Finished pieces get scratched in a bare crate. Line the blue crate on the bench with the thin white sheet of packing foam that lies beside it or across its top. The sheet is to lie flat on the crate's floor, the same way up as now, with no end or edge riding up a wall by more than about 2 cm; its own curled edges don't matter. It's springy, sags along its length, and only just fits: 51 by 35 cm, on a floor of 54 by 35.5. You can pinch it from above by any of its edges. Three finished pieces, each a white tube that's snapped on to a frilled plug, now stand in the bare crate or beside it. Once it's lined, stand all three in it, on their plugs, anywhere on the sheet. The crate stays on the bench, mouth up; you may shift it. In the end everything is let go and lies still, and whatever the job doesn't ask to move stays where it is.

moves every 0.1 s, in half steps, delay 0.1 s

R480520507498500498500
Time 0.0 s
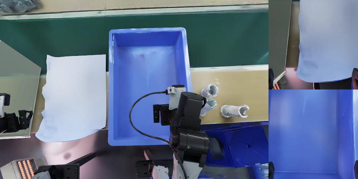C576 R536665280497587550600499507099 L390667273499589546600498506098

R457540513496500496500
R447548515496502494500
R449546511499508492500
R451542511501512490500
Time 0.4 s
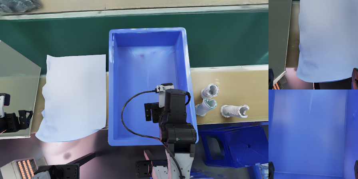C576 R526673283497589546599497512099 L390667273499589546600498506098

R455540511501512492500
R453536515503514492500
R447534521503514492500
R444532522501514492500
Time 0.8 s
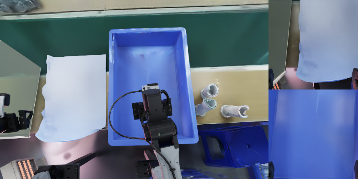C576 R515680285500588547599494511099 L390667273499589546600498506098

R442530524501514492486
R438522528503514492486
R438514528504514494494
R436502532508514495484
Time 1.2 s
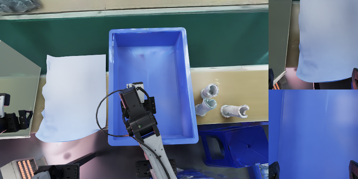C576 R504687287505590542599489510085 L390667273499589546600498506098

R429482539514512497484
R429474539516512499492
R427474539516512499487
R425478537514512499487
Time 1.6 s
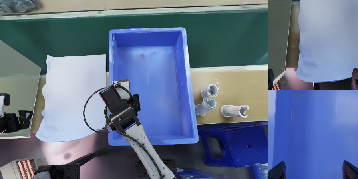C576 R491687292508589545599487508063 L390667273499589546600498506098

R430480533512510499494
R430484531512510499485
R428484533512510497485
R428484531510510497493
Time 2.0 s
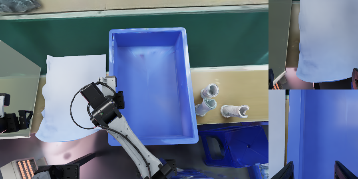C576 R479687295510588547599486506047 L390667273499589546600498506098

R430502531508510497487
R434516532508510497487
R440524528506508494493
R457540521503506492500
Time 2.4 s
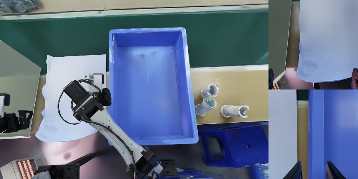C576 R467691299513587547599483504031 L390667273499589546600498506098

R469554518503506492500
R479556515500506494500
R485568511499504492500
R496584504495502490500
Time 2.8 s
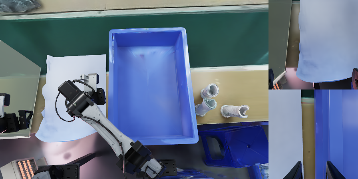C576 R462699301516588545598481503031 L390667273499589546600498506098

R500588502493502487500
R502590500491502487500
R500588502493502489500
R502584500493500489500
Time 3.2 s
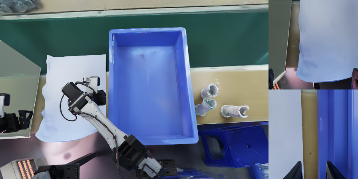C576 R461715302521589541597476504031 L390667273499589546600498506098

R502560498495500492500
R502550500494500494500
R500544502496500496500
R500548500494500494500
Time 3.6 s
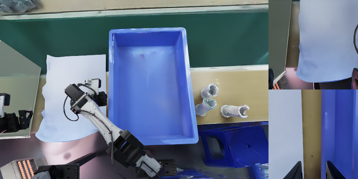C576 R461722301523589539596473504031 L390667273499589546600498506098

R502546498494500494500
R502540500496500496500
R502534500496500496500
R500532500
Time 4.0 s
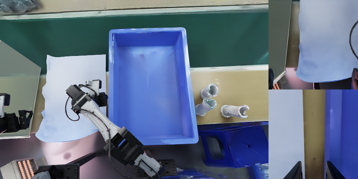C576 R462727301525590537596471505031 L390667273499589546600498506098

R500532500
R500532500496500496500
R502530498
R502524500
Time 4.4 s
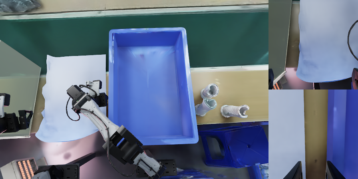C576 R462730301526590536595470505031 L390667273499589546600498506098

R500516500
R500514500
R500514500
R500514500
R502512500
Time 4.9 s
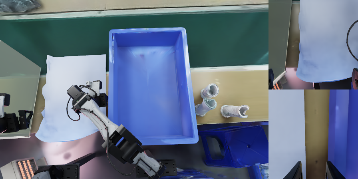C576 R462731301526590535595470505031 L390667273499589546600498506098

R502508500
hold
hold
hold
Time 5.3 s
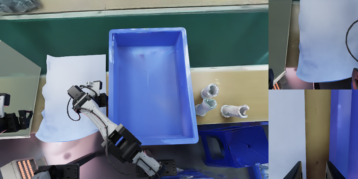C576 R462732301527590535595469505031 L390667273499589546600498506098

R500518502
R500532502
R502540500
R502526498
R500518498
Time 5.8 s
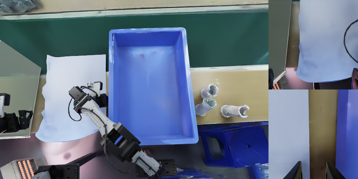C576 R461738301527590535595469505031 L390667273499589546600498506098

R498514502
R500516502
R502518500
R502518498
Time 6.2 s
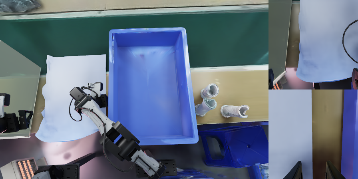C576 R461740302527590535595470505030 L390667273499589546600498506098

R502522498
R502526496
R504526494
R505524492494500498500
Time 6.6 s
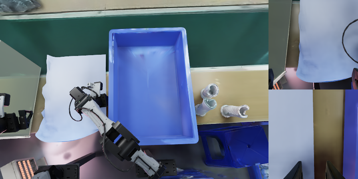C576 R461740303526589537595470505030 L390667273499589546600498506098

R505524490494500498500
R505524490494500498500
R505524490494500498500
R505524490494500498500
R505524490494500498470
R505524490494500498470
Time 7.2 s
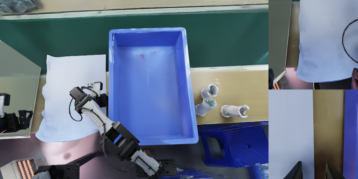C576 R460741303526589537595470505020 L390667273499589546600498506098

R507520490494500498491
R505518490494500498492
R505518490494498498492
R505518490494498498492
R507518490494500498492
R505518490494500498492
R505518490494498498492
R505518490494498498492
R505518490494498498492
R505518490494498498492
R505518490494498498492
R500478504494500498492
R495438516494502500492
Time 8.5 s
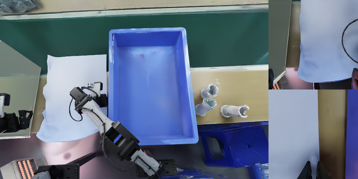C576 R460741303526589537595470504009 L390667273499589546600498506098

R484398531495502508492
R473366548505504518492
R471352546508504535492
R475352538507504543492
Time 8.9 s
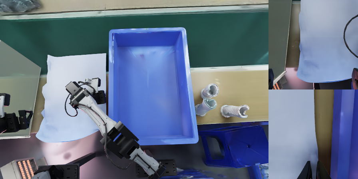C576 R459729305526591532596471505005 L390667273499589546600498506098

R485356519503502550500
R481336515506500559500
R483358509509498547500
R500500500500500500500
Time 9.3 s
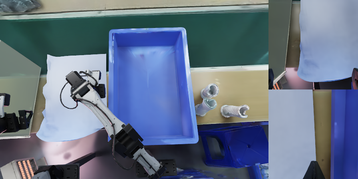C576 R457713309506595530600493501000 L390667273499589546600498506098

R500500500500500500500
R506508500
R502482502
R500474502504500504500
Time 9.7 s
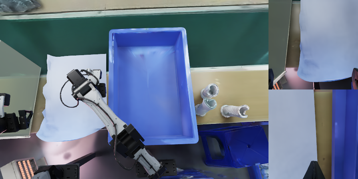C576 R458716308508596528600491501000 L390667273499589546600498506098

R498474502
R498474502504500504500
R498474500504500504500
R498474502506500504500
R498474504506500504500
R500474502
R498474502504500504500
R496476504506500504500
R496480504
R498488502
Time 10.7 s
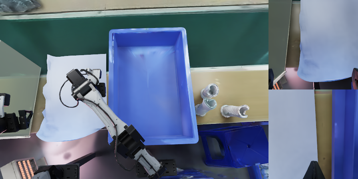C576 R458714308507595529600492501000 L390667273499589546600498506098

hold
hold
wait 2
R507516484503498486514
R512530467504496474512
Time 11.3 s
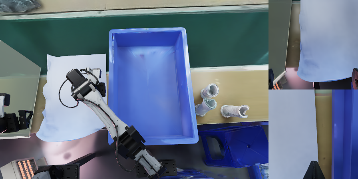C576 R458713309506595530600493501002 L390667273499589546600498506098

R519544451507494462520
R522554447509492458512
R525558456509496462512
R528552466510498471507
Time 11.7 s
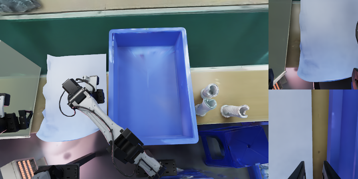C576 R458720300521592532597476507027 L390667273499589546600498506098

R526546474510500477500
R523528483507502482500
R517526487505502488500
R517528489505502492500
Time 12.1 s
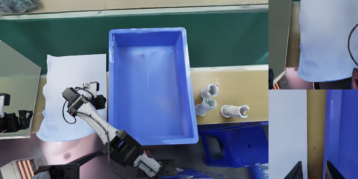C576 R460724297527590535595469507030 L390667273499589546600498506098

R517534485503502492500
R515532483501500492500
R513528485501500492500
R513526485502500494500
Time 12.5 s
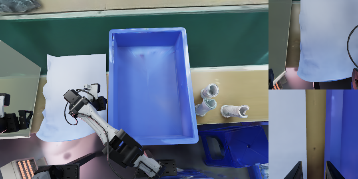C576 R461727296528589535595468506030 L390667273499589546600498506098

R513526485502500494500
R515524485502500494500
R513520489500500494500
R513516491500500494500
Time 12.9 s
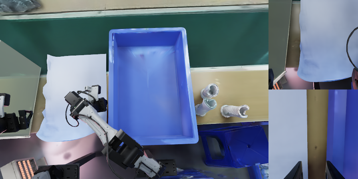C576 R461729295528589536595468506030 L390667273499589546600498506098

R511514493500500494500
R511514491500500494500
R511514491500500494500
R511514493500500494500
R508510495
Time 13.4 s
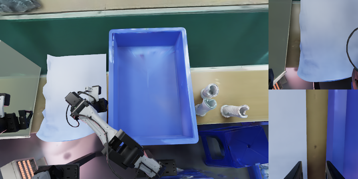C576 R462730294528589536594468506030 L390667273499589546600498506098

R506506498
R504504498
hold
hold
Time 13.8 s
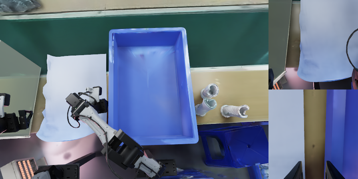C576 R463731294530588536594466506030 L390667273499589546600498506098

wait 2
R500514500
R498530500
R500538498
R502540496
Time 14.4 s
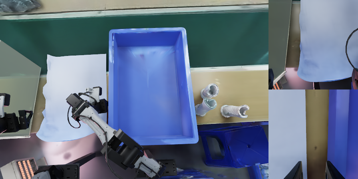C576 R462733294528588537594467505030 L390667273499589546600498506098

R504542496496502496500
R504536496496502494500
R504538496494502494500
R504544494494500494500
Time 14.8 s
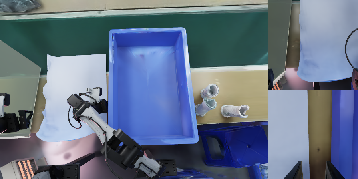C576 R462735294528588538595468504030 L390667273499589546600498506098

R504550494495500492500
R507554492493500491500
R507554492493500491500
R508548495493500491500
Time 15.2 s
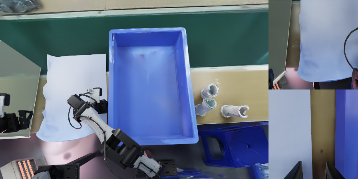C576 R461737294528588539595468504030 L390667273499589546600498506098

R508542495493500491500
R508538495493500491500
R506536494492500493500
R506534494494500494500
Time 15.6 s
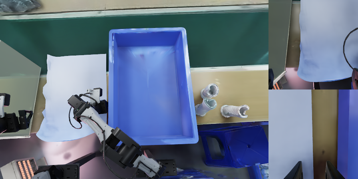C576 R462738294528588538595468504030 L390667273499589546600498506098

R506534494494500494500
R506528494494500494500
R506520494494500496470
R506520494494500496470
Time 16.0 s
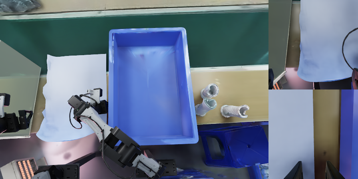C576 R462741294530588538594466505010 L390667273499589546600498506098

R504514496496500498491
R502514494494500500492
R504514494494500498492
R502514494
R502514494
R502514496
R502512496
R502512496
R500514496
R500514496
R500514496
R498484498496502500492
R498454500496504500492
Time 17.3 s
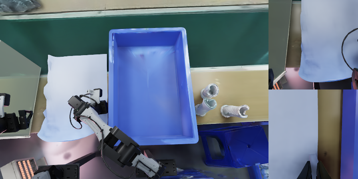C576 R462741294530587538594465505009 L390667273499589546600498506098

R494426504496506504492
R479400515503506512492
R470382522507506522492
R472370524506504530492
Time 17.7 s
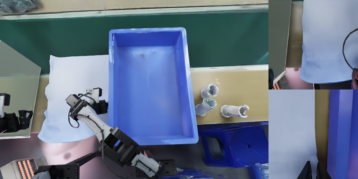C576 R463734293535588533592461506009 L390667273499589546600498506098

R470348526507504543492
R472324526509502553492
R476348522511502547492
R477344520509500547492
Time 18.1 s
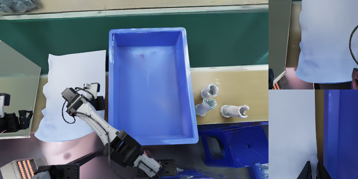C576 R459717296521592532597477503009 L390667273499589546600498506098

R479342515505498546492
R501336516505498542492
R525330516507496539492
R557364510509496521492
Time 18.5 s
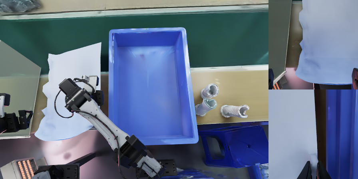C576 R459704298510595530599489502009 L390667273499589546600498506098

R576396507512496505492
R586424502513494493492
R592450500511494489492
R602466499509496485492
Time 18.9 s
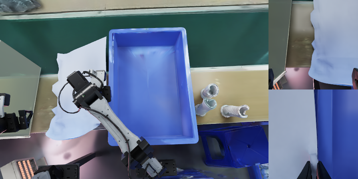C576 R469695299510595530599489502009 L390667273499589546600498506098

R602470501511496487492
R602474505515498491492
R602480505513498493492
R606488503511498493492
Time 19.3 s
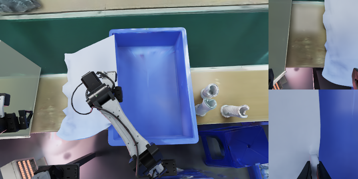C576 R481697299514594531599484504009 L390667273499589546600498506098

R614504504507500490492
R610512501507500490492
R602512501506500494492
R594510498506498496492
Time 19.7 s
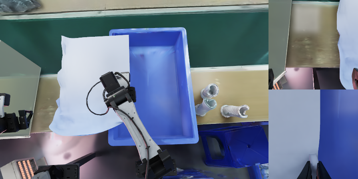C576 R498704301518593531598481502009 L390667273499589546600498506098

R590510498506496498492
R584512496506494500492
R580512495504492500492
R576512495504492502492
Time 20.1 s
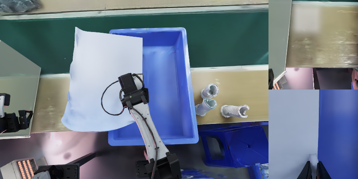C576 R511710301520593532598479500009 L390667273499589546600498506098

R572510497506492504492
R570510497506492504492
R568510497508490505492
R566508500508490505492
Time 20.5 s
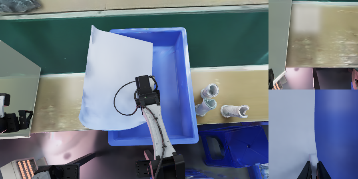C576 R525718301521593530598478499009 L390667273499589546600498506098

R566508500508488505492
R566508502508488505492
R562508502508488505492
R558508504508488503492
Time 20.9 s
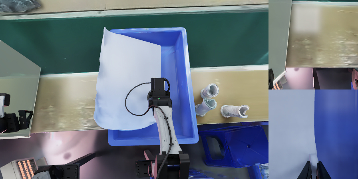C576 R538725301520593530598479499009 L390667273499589546600498506098

R556510506506488500492
R556514506504490496492
R556520504503490492492
R556520504503490488492
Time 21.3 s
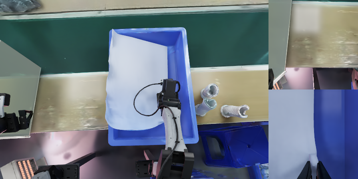C576 R548729301522592532597477500009 L390667273499589546600498506098

R554514504503492484492
R542504503503492484492
R540500501503494484492
R540500501503496484492
